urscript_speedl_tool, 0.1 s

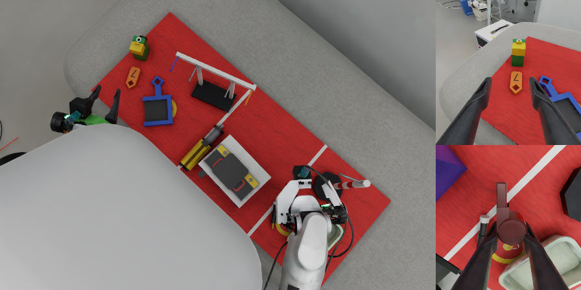R 166 746 -8, -1 97 26, 100 -1 5, 24. L -234 681 220, 21 26 94, 98 0 -22, 40. Camera 795, 0 99 15, 100 0 0

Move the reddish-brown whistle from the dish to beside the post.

speedl(in_tool([0.035, -0.002, 0.024, 0.09, 0.06, -0.09]), a=5) # right
rq_move(255) # right
speedl(in_tool([0.000, 0.000, 0.000, 0.00, 0.00, 0.00]), a=5) # left
rq_move(5) # left
